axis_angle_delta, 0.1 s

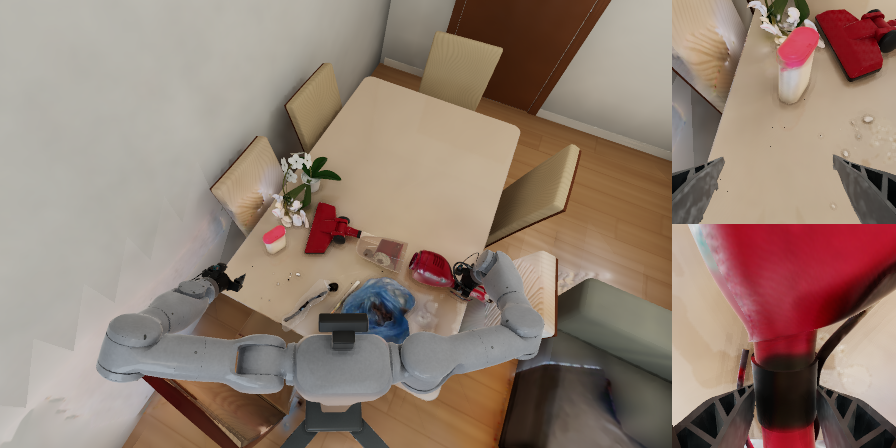R 351 -493 41, 7 14 -99, 88 -47 0, 33. L 357 367 176, 65 -28 -70, -39 -92 0, 74. Camera -146 38 1389, 50 -3 -86, -1 -100 2

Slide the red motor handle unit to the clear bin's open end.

right position: 0.0 1.0 -0.2; rotation: 0.25 -0.17 -0.95 4.9; gripper: 0.0
left gripper: 7.5
